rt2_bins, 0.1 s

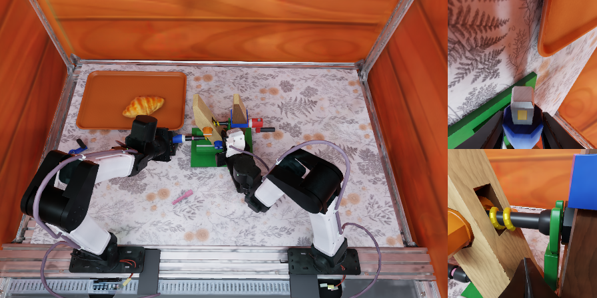R 362 -15 116, 94 34 -6, 34 -94 -2, 0. L 370 143 65, 63 -42 -65, 73 5 68, 27. Camera -146 5 957, 48 -2 -88, 0 -100 3

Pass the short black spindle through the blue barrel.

0 128 127 128 127 128 127 255 128 129 127 129 119 130 255
